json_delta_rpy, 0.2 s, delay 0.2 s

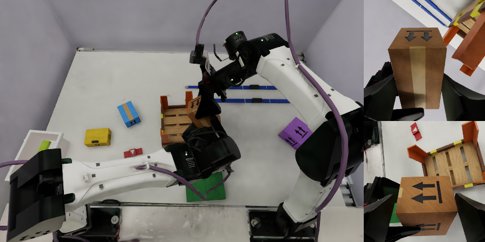R 322 -42 204, -17 80 -57, 91 -10 -40, 91. L 279 -60 173, 77 -23 -59, -18 81 -56, 60. Camera 9 3 706, 45 1 -89, 2 -100 -1

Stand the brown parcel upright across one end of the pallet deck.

{"right": {"position": {"x": -0.3, "y": -10.1, "z": 5.4}, "rotation": {"roll": -0.2, "pitch": 0.5, "yaw": -0.1}, "grip": 1.00}, "left": {"position": {"x": 0.0, "y": 0.2, "z": -0.3}, "grip": 0.54}}
